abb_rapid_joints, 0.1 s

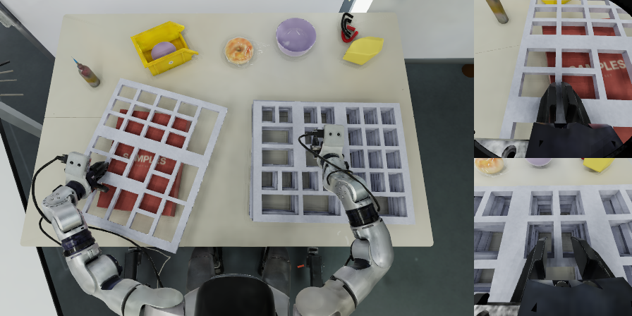R joints -56 -60 34 10 89 42 -30, 422 -230 89, 78 -2 -63, -2 -100 0, 34. L joints -30 64 13 32 -16 41 -61, 339 380 87, 72 -25 -65, -30 -95 4, 8. Camera 149 2 880, 26 1 -97, 1 -100 -1
T_ROB_R: MoveAbsJ [-55.7,-60.0,34.2,10.5,89.1,42.4,-29.6], vmax, fine, tool0;
T_ROB_R: g_MoveTo 34.4;
T_ROB_L: MoveAbsJ [-30.4,64.5,13.1,31.6,-15.8,41.4,-60.8], vmax, fine, tool0;
T_ROB_L: g_MoveTo 8.0;

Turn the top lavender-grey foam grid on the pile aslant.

T_ROB_R: MoveAbsJ [-55.6,-59.9,34.4,10.1,89.0,42.3,-29.8], vmax, fine, tool0;
T_ROB_R: g_MoveTo 34.9;
T_ROB_L: MoveAbsJ [-29.3,64.1,14.6,33.2,-15.9,38.1,-59.9], vmax, fine, tool0;
T_ROB_L: g_MoveTo 0.0;
